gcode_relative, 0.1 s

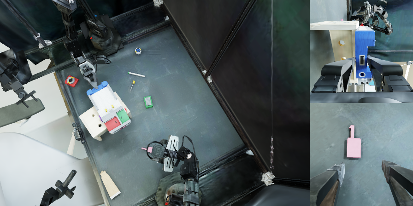R 9 -239 80, -41 47 -78, 62 77 14, 47. L -132 144 142, 14 -99 -2, 2 -2 100, 22. Camera -40 -298 1037, 13 27 -95, 90 -44 0

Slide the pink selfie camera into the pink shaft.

T1 G91 G1 X-0.5 Y0.3 Z-2.5 A-0.1 B0.8 C-0.3 S46.4
T2 G91 G1 X-0.5 Y0.2 Z0.2 A0.0 B0.0 C0.0 S0.1
